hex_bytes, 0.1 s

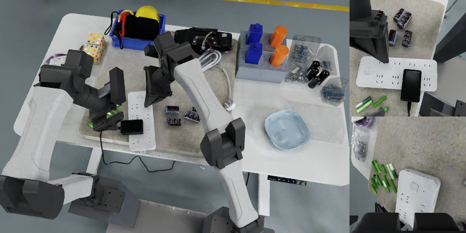R -91 750 391, -60 80 -2, 78 59 21, 0. L -185 711 327, 56 82 7, 16 -2 -99, 73. Camera 873, 0 91 42, 100 0 0

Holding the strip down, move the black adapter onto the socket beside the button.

7FE802806800800800FFF8168178137DD7FB820022
